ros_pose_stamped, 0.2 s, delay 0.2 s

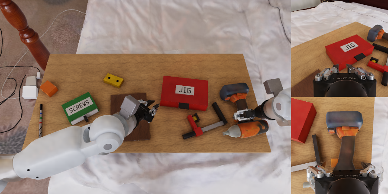R 543 -383 183, 31 6 -95, 19 -98 0, 98. L 544 -19 253, 66 -46 -60, -57 -82 -1, 22. Camera 147 -7 987, 50 3 -87, 6 -100 -1
right_pose: {position: {x: 0.5427, y: -0.3834, z: 0.1834}, orientation: {x: -0.983, y: -0.096, z: -0.158, w: 0.014}}
right_gripper: {position: 0.0981}
left_pose: {position: {x: 0.5437, y: -0.0192, z: 0.2534}, orientation: {x: 0.852, y: -0.271, z: 0.428, w: 0.131}}
left_gripper: {position: 0.0217}

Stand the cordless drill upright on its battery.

right_pose: {position: {x: 0.5417, y: -0.3833, z: 0.1834}, orientation: {x: -0.982, y: -0.096, z: -0.159, w: 0.015}}
right_gripper: {position: 0.0983}
left_pose: {position: {x: 0.5469, y: -0.0681, z: 0.2299}, orientation: {x: 0.837, y: -0.270, z: 0.453, w: 0.145}}
left_gripper: {position: 0.0204}
